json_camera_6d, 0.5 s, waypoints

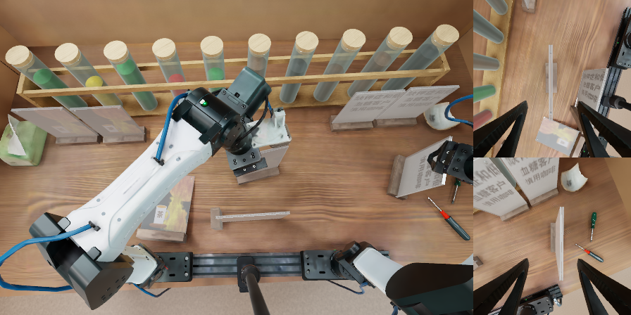R 475 15 583, 14 -5 99, 93 36 -11, 71. L 35 -13 592, 34 22 91, 25 92 -31, 72. Camera 786, 0 -31 -95
{"right": {"position": [0.475, 0.015, 0.583], "rotation": [0.348, -0.932, -0.098, 0.928, 0.357, -0.107], "gripper": 0.071}, "left": {"position": [0.035, -0.013, 0.592], "rotation": [0.907, -0.330, -0.262, 0.246, 0.919, -0.308], "gripper": 0.072}}

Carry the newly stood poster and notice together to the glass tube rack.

{"right": {"position": [0.498, 0.012, 0.635], "rotation": [0.348, -0.931, -0.113, 0.928, 0.359, -0.101], "gripper": 0.072}, "left": {"position": [0.058, -0.008, 0.639], "rotation": [0.900, -0.333, -0.281, 0.251, 0.923, -0.291], "gripper": 0.072}}
